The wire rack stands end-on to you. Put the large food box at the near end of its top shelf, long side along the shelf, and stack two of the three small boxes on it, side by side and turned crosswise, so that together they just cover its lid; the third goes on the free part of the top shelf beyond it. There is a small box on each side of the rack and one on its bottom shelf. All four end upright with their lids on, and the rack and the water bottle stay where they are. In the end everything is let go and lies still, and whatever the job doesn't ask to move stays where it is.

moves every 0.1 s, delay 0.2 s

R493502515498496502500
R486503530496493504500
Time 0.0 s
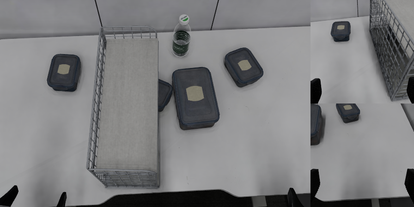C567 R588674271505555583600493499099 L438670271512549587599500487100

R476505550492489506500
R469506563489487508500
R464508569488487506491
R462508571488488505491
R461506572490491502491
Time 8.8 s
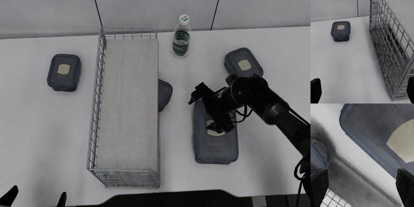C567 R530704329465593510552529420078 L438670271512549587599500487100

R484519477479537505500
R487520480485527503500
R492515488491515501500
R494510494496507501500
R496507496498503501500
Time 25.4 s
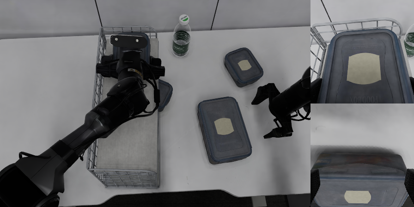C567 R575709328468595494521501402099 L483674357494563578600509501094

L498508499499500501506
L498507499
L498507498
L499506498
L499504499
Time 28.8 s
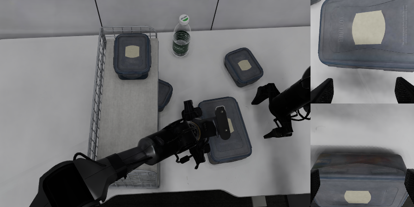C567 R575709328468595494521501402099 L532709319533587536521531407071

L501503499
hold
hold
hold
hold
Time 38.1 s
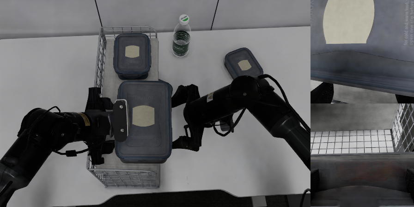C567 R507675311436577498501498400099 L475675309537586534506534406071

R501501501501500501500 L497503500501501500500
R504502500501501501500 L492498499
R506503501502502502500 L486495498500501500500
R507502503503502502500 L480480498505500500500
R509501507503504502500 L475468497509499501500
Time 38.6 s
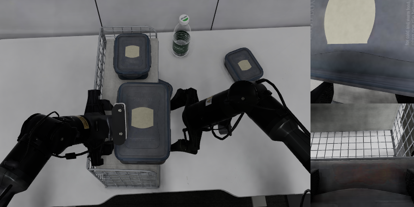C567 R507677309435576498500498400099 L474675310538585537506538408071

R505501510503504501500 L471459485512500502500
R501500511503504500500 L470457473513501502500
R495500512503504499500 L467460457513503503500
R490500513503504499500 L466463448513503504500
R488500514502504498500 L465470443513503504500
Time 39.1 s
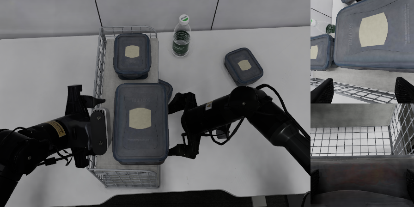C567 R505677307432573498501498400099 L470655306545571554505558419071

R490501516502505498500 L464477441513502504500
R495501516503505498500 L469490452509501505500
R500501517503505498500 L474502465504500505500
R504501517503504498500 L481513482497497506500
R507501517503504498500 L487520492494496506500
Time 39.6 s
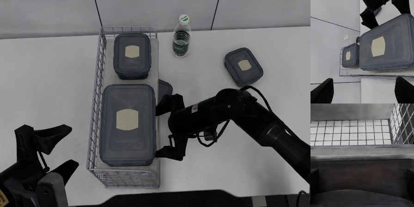C567 R498677306432573497501498400099 L461635285552551569502580440071

R508501517503504498500 L490522497493496507500
R508501516503504498500 L492521498493497506500
R509501516503504498500 L493521498492497506500
R508501514503504498500 L493521498492497505500
R506502510502503499500 L494518498493498504500
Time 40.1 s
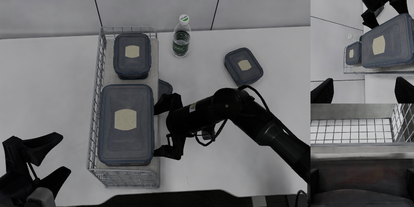C567 R497676307432573498501499400099 L458634282550550571501581442071

R504501506 L497512499496499503500
R502501503 L498505500
L498502501
hold
hold
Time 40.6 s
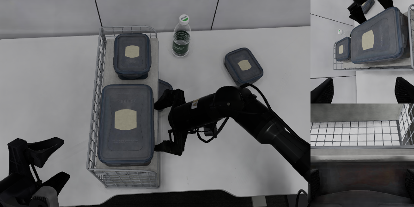C567 R498677310433574502498501400099 L457639281547556568500577437071

hold
hold
hold
hold
hold
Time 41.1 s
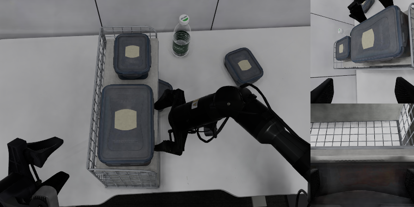C567 R498677310433574502498501400099 L457639281547556568499578437071

R508500499
R515499499
R524499498507498497500
R529498496515495494500
R528501498526490489500
R525503502534488486500
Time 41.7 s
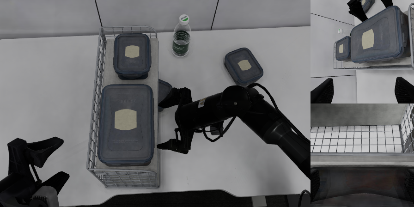C567 R502677312433574504497502400099 L457639281547556568499578437071

R522506507541485483500
R519508510544483480500
R518510515544480479500
R517511518544479477500
R515513522544476476500
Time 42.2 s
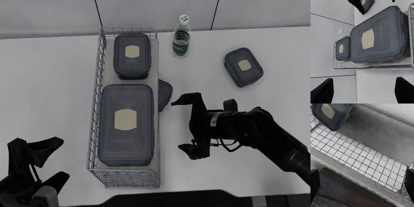C567 R513679313445578529516544412099 L457639281547556568499578437071

R513514525544474475500
R510515528543471474500
R508518529541469473500
R505522530538466472500
R502523529537464472500
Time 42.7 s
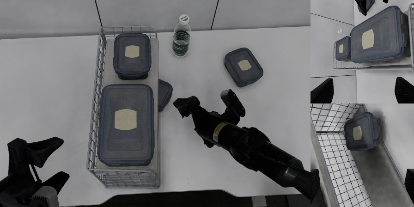C567 R520688324453565559561573468099 L457639281547556568499578437071

R498524527535461474500
R495525526534459476500
R491526524533458478500
R488525523533458480500
R485522522533458484500
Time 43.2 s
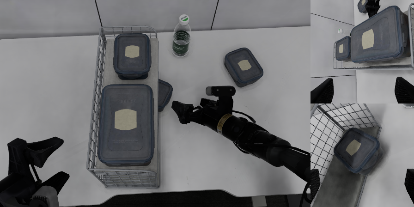C567 R522700337442553561581546537099 L457639281547556568499578437071

R484522519533458486500
R485517513527466490500
R487512507521474493500
R491503503512486497500
R494498501507493499500
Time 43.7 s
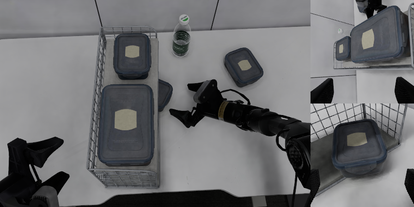C567 R518712345422545543551507586099 L457639281547556568499578437071

R497496500503497500500
R498496501
R498496501
R498496501
R498497500
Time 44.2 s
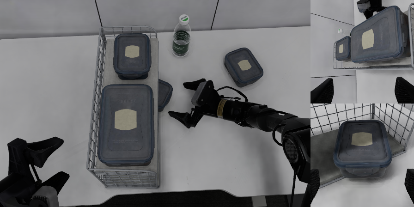C567 R516714346419544539544500590099 L457639281547556568499578437071

R499498500
hold
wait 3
R493503504
R486506508501499500500
R478510513
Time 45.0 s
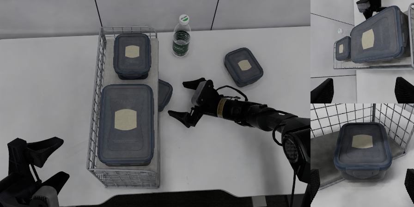C567 R516713346419543539543500590099 L457639281547556568499578437071

R472514514
R473515514
R476515514
R480514512
R483512511
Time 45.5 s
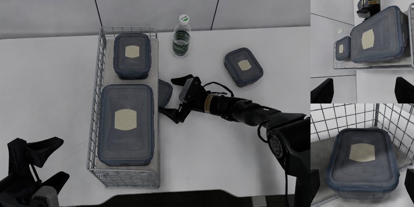C567 R506717350417541538541498591099 L457639281547556568499578437071

R488510508
R492508506
R496506504
R498504503
R499503502498502500481
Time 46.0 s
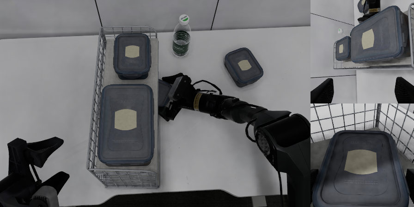C567 R500720353417542538540497591099 L457639281547556568499578437071

R500503501498502500481
R500503501498502500488
R500503501498502500488
R500503501498502500488
R500503500
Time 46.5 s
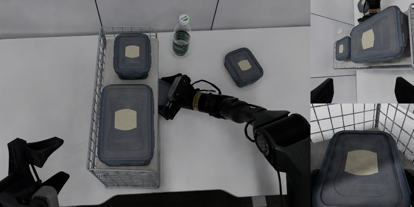C567 R500720354417542538541497591093 L457639281547556568499578437071

R500503500
R501503500
R501503500
R501503499
R501503499
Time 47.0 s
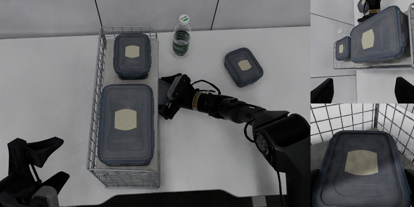C567 R500720354418541539542499591093 L457639281547556568499578437071

R501503499
R501503499
R501502499
R501502500
R501502500
R501502500
R501502500
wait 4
R501498500
R500494499
R502490498
R504487497
R509486494
R512484492
R515482492502500501490
R515480492502502502490
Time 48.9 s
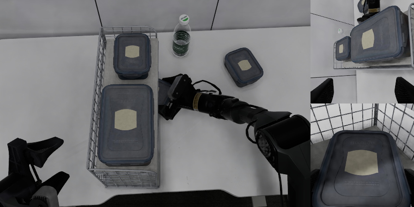C567 R501719353419544539543500590093 L457639281547556568499578437071

R515478493503505502490
R515475495504507502490
R518469498505511501490
R520464500506514501490
R527454501508518500490
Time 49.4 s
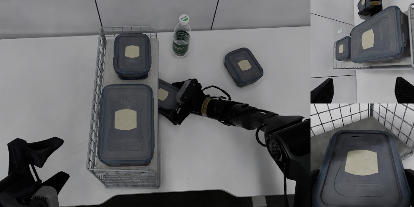C567 R509718349423548543550502587093 L457639281547556568499578437071

R532447501509521499490
R536436500509524499490
R539428499509525499490
R534419497508522500490
R528414495508519501490
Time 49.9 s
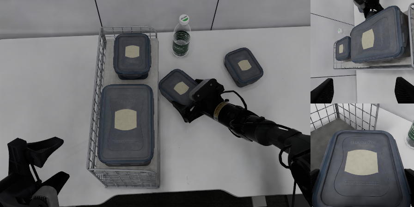C567 R523705348444551565574495567093 L457639281547556568499578437071

R513412491506511503490
R501411489506504504490
R488410488506496505490
R480412486506490505490
R471418484507484504490
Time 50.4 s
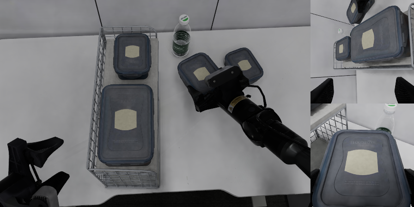C567 R532679345460552575586494551093 L457639281547556568499578437071

R466422482507480504490
R461429480508476502490
R459435478508473501490
R456446477508469501490
R454457478507466501490
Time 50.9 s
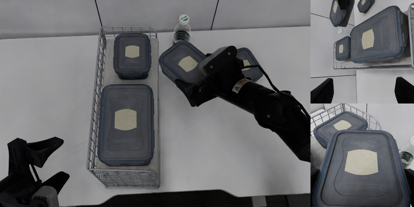C567 R520655337441551562571497570093 L457639281547556568499578437071

R454471479507464502490
R455480481506463503490
R459489484505465506490
R463496487505467508490
R468503492505476509490
